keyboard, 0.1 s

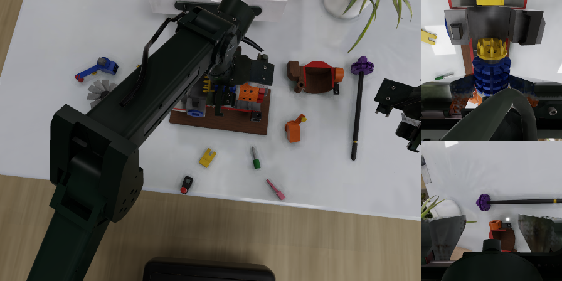R 410 560 225, 19 83 53, -27 56 -78, 69. L 38 625 283, 20 97 10, 12 -13 98, 56. Camera 773, 0 97 24, 100 0 0

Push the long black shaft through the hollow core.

L> f2 x41
